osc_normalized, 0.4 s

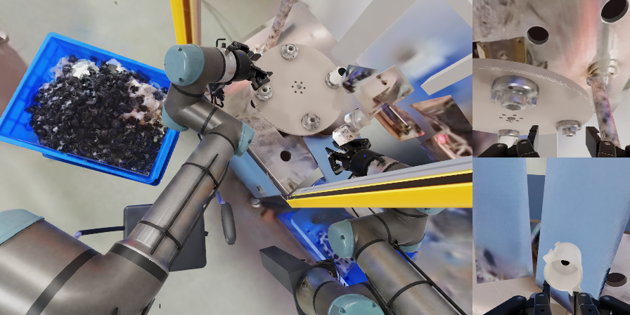R 431 -471 727, 55 7 -83, -45 87 -23, 25. L 700 -291 802, 25 -77 -59, 95 30 1, 58. Camera 349 -40 1422, 17 -17 -97, -24 -96 13

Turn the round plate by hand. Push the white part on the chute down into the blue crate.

[-0.131, -0.056, -0.046, -0.163, 0.238, -0.070, 0.43, -0.107, 0.022, -0.087, -0.003, 0.004, -0.037, -0.31]
